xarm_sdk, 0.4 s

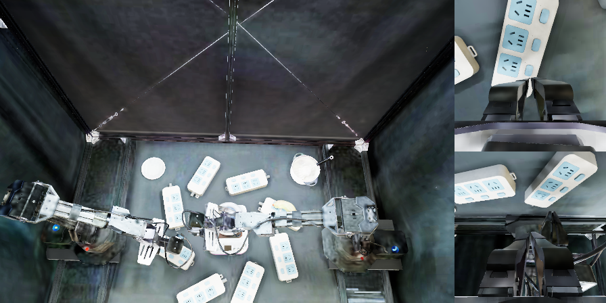R 3 116 157, 0 74 -67, -100 0 0, 0. L -46 238 71, -9 -10 -99, -98 20 7, 0. Camera -225 13 1247, 44 -1 -90, 3 -100 2
right.set_servo_cartesian([2.7, 115.7, 156.5, -179.9, 47.9, -90.1])
right.set_gripper_position(0)
left.set_servo_cartesian([-46.4, 237.7, 70.9, 175.8, -6.8, -100.8])
left.set_gripper_position(0)

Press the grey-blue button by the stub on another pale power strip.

right.set_servo_cartesian([17.0, 116.9, 166.1, -179.9, 48.9, -91.6])
left.set_servo_cartesian([-46.5, 236.9, 66.8, 175.7, -5.8, -100.8])
